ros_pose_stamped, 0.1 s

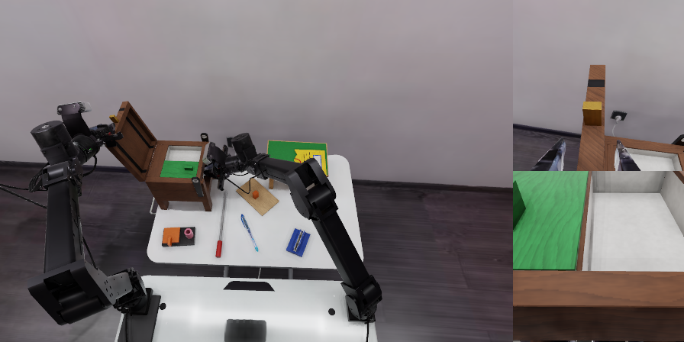R 414 169 133, 1 93 -38, 100 -1 0, 10. L 374 387 394, 94 -7 -34, 0 -98 20, 34. Camera -185 -49 1007, 57 4 -82, 3 -100 -2
right_pose: {position: {x: 0.4139, y: 0.1695, z: 0.1329}, orientation: {x: -0.590, y: -0.584, z: -0.397, w: 0.391}}
right_gripper: {position: 0.0101}
left_pose: {position: {x: 0.3738, y: 0.3867, z: 0.3936}, orientation: {x: 0.818, y: 0.057, z: 0.566, w: 0.083}}
left_gripper: {position: 0.0337}

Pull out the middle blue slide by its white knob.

right_pose: {position: {x: 0.4098, y: 0.1403, z: 0.1286}, orientation: {x: -0.596, y: -0.593, z: -0.380, w: 0.387}}
right_gripper: {position: 0.0030}
left_pose: {position: {x: 0.3738, y: 0.3867, z: 0.3935}, orientation: {x: 0.818, y: 0.057, z: 0.566, w: 0.083}}
left_gripper: {position: 0.0342}
